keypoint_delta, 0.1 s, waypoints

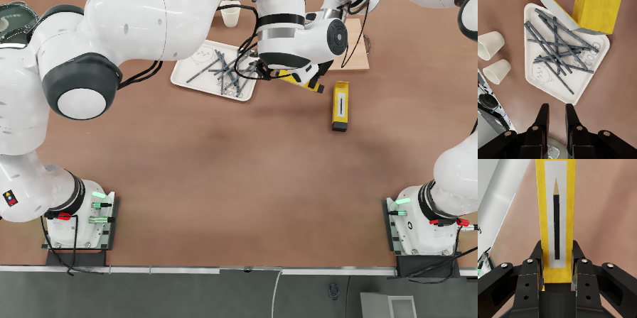R 219 914 604, -31 48 -82, -43 70 58, 30. L 37 798 611, -45 78 44, -8 46 -89, 20. Camera 1028, -1 94 35, 100 1 0

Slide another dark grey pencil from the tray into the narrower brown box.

R500499501487521516512480482 L471516508520517472507517482
